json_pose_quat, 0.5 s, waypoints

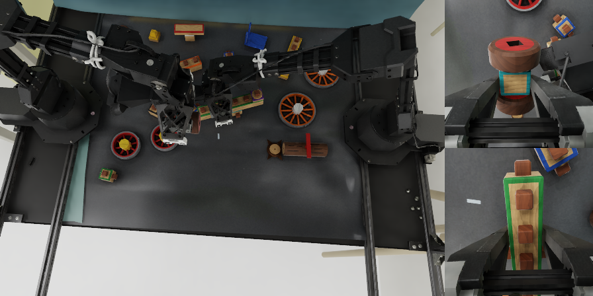R 27 13 55, 1 0 -100, 95 30 1, 31. L -78 84 218, 2 -1 -100, 100 0 2, 31. Camera -307 -14 811, 27 1 -96, 7 -100 1
{"right": {"position": [0.027, 0.013, 0.055], "rotation": [0.004, 0.590, 0.807, 0.002], "gripper": 0.031}, "left": {"position": [-0.078, 0.084, 0.218], "rotation": [0.010, 0.706, 0.708, 0.002], "gripper": 0.031}}

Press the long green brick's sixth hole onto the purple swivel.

{"right": {"position": [0.089, -0.025, 0.113], "rotation": [0.003, 0.648, 0.762, 0.002], "gripper": 0.000}, "left": {"gripper": 0.000}}
